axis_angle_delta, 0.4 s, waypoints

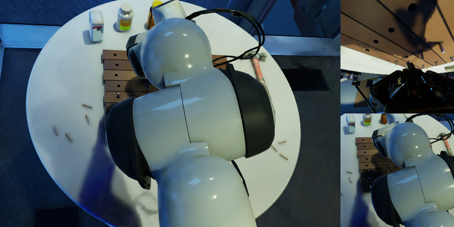R 564 -125 59, -49 -51 -71, 72 -69 0, 4. Camera 105 192 850, 48 -22 -85, -6 -98 21

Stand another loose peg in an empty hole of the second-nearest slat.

position: -0.3 0.2 -0.1; rotation: 0.95 0.31 0.01 0.4; gripper: 0.0
